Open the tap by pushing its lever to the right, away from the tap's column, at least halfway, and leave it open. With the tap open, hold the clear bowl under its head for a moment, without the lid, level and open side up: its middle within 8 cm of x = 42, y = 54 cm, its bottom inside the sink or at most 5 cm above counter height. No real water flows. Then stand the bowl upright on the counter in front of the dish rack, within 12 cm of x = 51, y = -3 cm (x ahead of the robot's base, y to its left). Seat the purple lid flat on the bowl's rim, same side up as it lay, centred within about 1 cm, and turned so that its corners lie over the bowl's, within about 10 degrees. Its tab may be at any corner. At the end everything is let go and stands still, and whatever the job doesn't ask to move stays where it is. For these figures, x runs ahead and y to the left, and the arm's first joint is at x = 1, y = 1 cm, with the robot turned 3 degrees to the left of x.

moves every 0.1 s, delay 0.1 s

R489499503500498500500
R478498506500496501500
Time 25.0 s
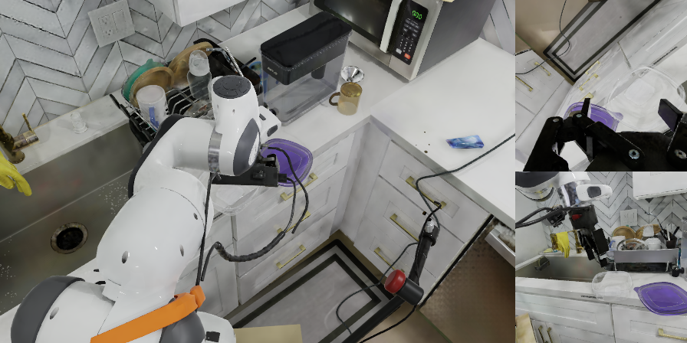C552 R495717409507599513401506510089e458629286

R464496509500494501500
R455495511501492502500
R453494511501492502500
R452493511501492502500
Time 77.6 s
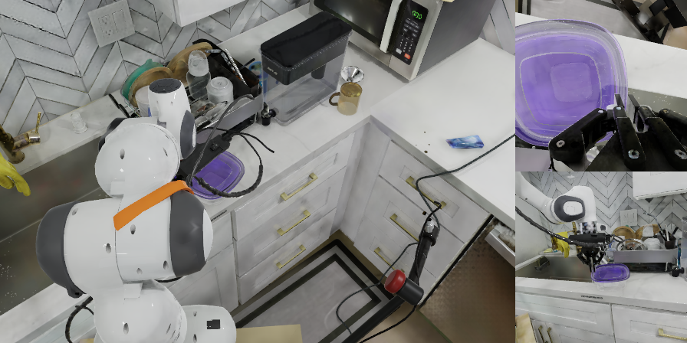C552 R451742424501600497435499424014e458625318

R496503499
R496502498
R496500498
R497499498
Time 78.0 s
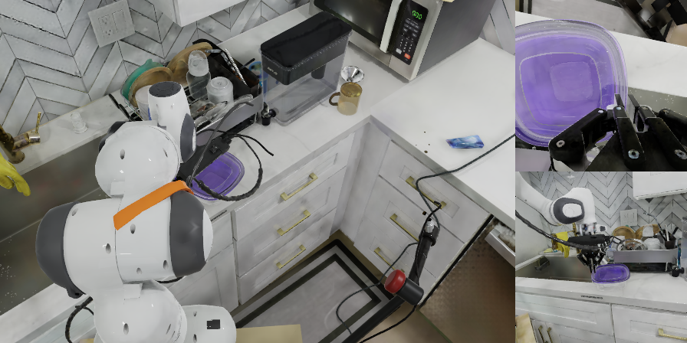C552 R451743425501600499434500425014e458625317

R497499498
R498498499
R498498500
R499498500
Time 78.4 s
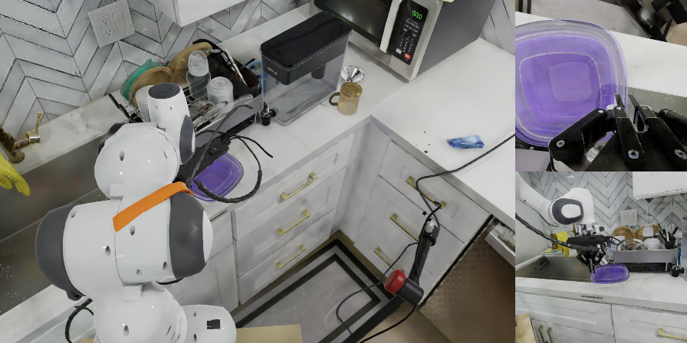C552 R450744424500600500434500425014e458625317

R500498501
hold
R500498501500499500517
R500499501500499500517
R500499501500499500517
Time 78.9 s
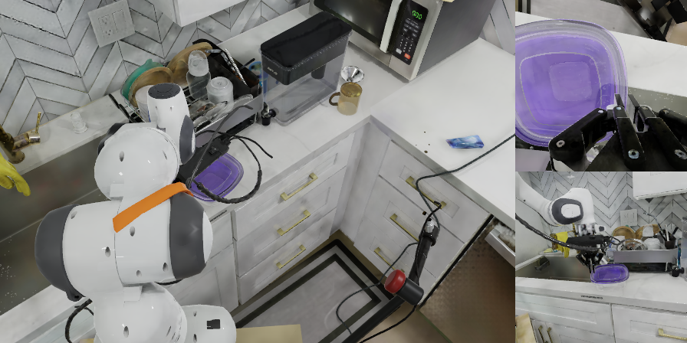C552 R450743424500600500434500425022e458625316

R501499501500499500509
R503501500
R503501500
R503502500
R503502500
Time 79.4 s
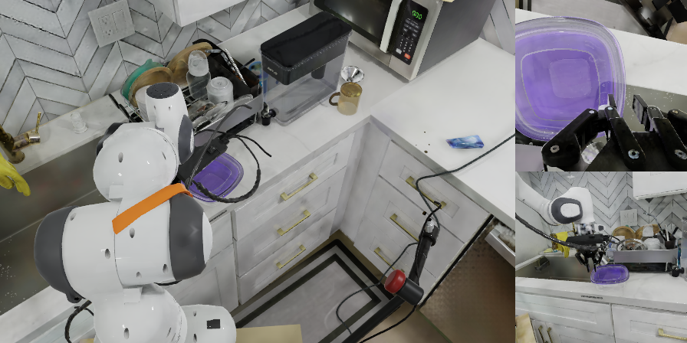C552 R449743424500600500434500424031e458625316

R503502500
R503502500
R503502500
R503502500
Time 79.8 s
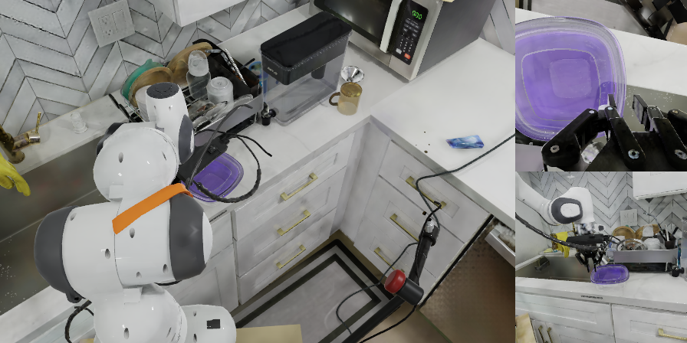C552 R450743424500600500435500424031e458625316

R502501500
R501493500
R500484500
R499468500
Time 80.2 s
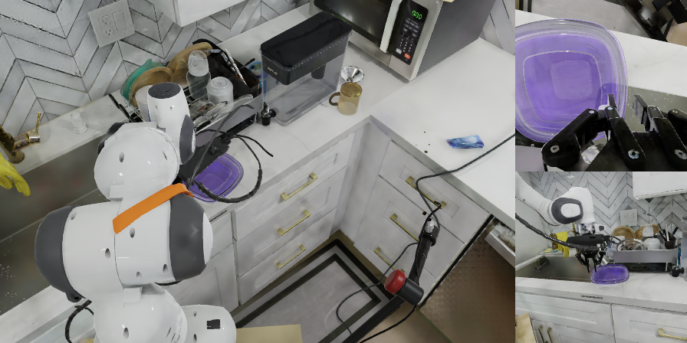C552 R450743424500600501435500424031e458625315

R500453499
R500444498
R500441497
R499451496
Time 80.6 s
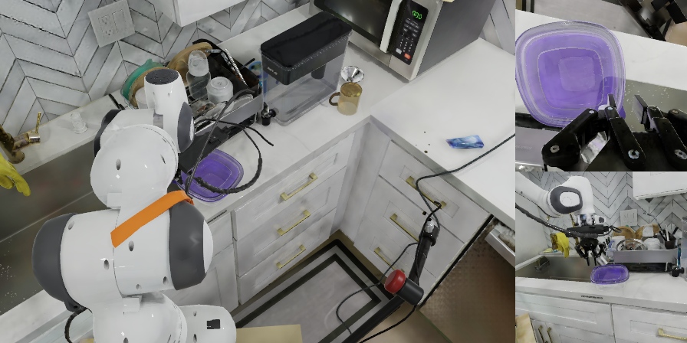C552 R450730425500600501435500424031e458625312

R499462495
R499477496
R499487496
R499493496
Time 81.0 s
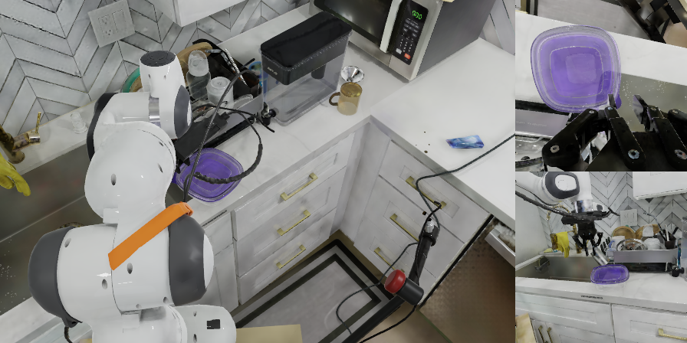C552 R450722425500600501435501424031e459625308

R499495496
R499495497
R499495497
R499495498
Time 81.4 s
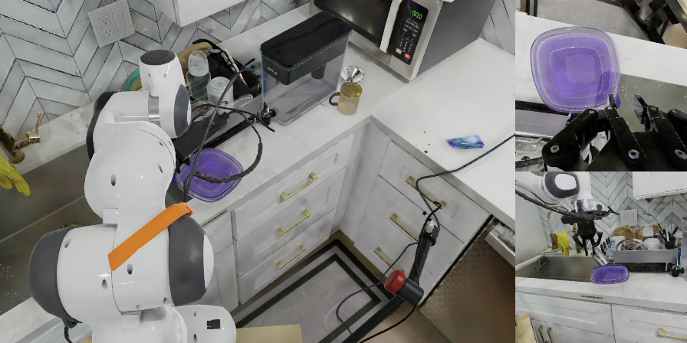C552 R450722425500600501435500424031e459625308

R499496499
R499498499
hold
hold
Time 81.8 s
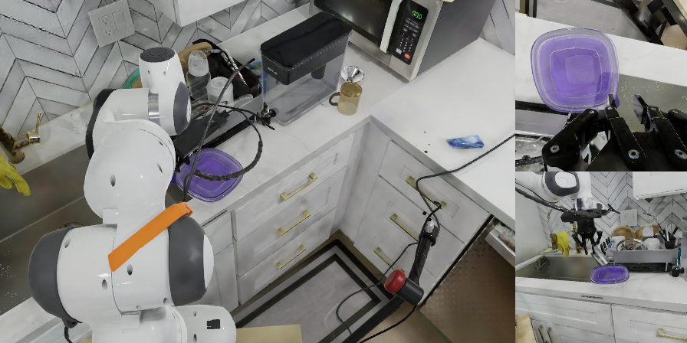C552 R450721424500600500435500424031e459625308

hold
hold
hold
hold
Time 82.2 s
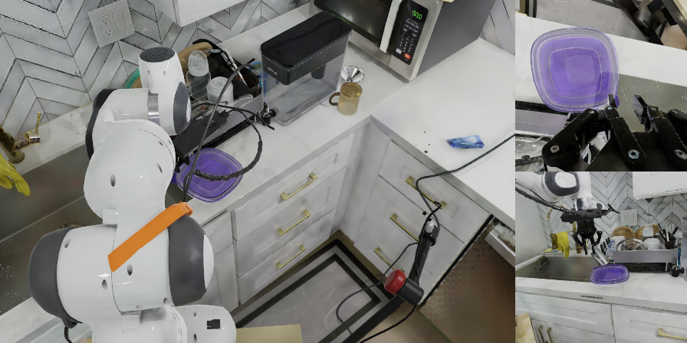C552 R450721424500600500435500424031e459625308

hold
hold
hold
hold
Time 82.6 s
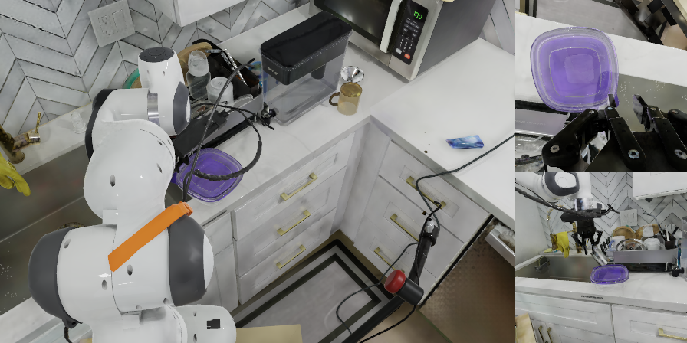C552 R450720424500600500435500424031e459625308

hold
hold
hold
hold
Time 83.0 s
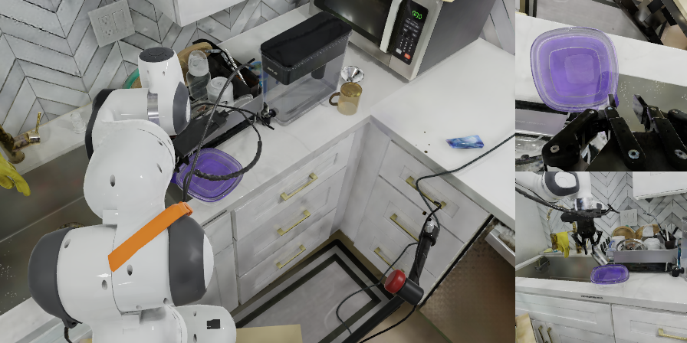C552 R450720424500600500435500424031e459625308

done
